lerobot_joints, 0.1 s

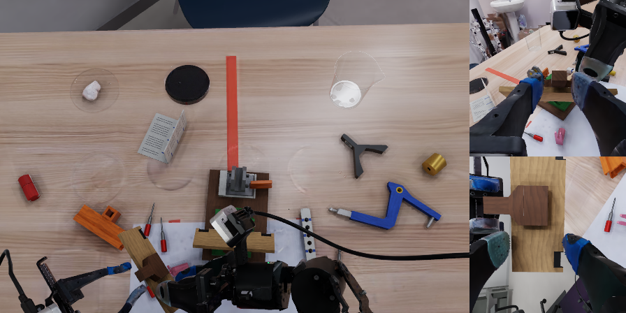R joints -4 12 -28 91 67 17 -56, 181 85 157, 6 93 -35, 36 -35 -86, 49. L joints 20 -64 39 89 -18 -10 -57, 187 126 199, 55 -83 -2, -83 -54 -13, 25. Camera 125 2 814, 33 -1 -94, -3 -100 0
{"right_j1.pos": -3.9, "right_j2.pos": 12.3, "right_j3.pos": -28.3, "right_j4.pos": 91.4, "right_j5.pos": 67.0, "right_j6.pos": 16.7, "right_j7.pos": -56.2, "right_grip.pos": 52, "left_j1.pos": 20.4, "left_j2.pos": -63.6, "left_j3.pos": 38.8, "left_j4.pos": 89.5, "left_j5.pos": -18.2, "left_j6.pos": -9.5, "left_j7.pos": -56.7, "left_grip.pos": 27}

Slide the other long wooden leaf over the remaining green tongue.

{"right_j1.pos": -3.9, "right_j2.pos": 12.3, "right_j3.pos": -28.3, "right_j4.pos": 91.4, "right_j5.pos": 67.0, "right_j6.pos": 16.7, "right_j7.pos": -56.2, "right_grip.pos": 41, "left_j1.pos": 19.9, "left_j2.pos": -63.1, "left_j3.pos": 39.2, "left_j4.pos": 89.2, "left_j5.pos": -17.6, "left_j6.pos": -9.9, "left_j7.pos": -56.7, "left_grip.pos": 4}
